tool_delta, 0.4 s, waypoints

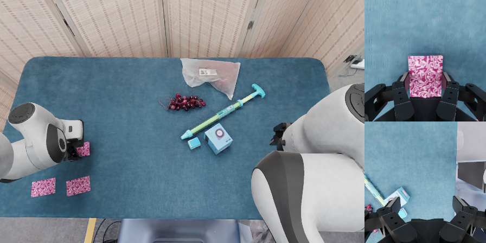R 232 553 128, 3 100 4, -3 4 -100, 85. L -415 845 246, 2 100 -1, 18 -1 -98, 52. Camera 864, -1 92 39, 100 1 0

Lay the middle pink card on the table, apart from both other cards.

L499495497502499498460
